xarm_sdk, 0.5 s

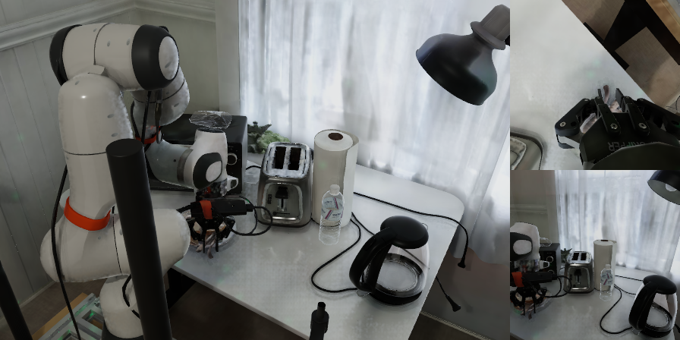R 356 66 52, -19 -7 -98, -65 76 7, 33. Camera -408 -518 923, 73 42 -54, 50 -87 0
arm.set_servo_cartesian([355.6, 66.4, 52.0, 175.7, -10.7, -138.5])
arm.set_gripper_position(319)

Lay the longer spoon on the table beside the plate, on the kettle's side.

arm.set_servo_cartesian([352.1, 66.5, 53.9, 175.2, -11.0, -138.9])
arm.set_gripper_position(316)
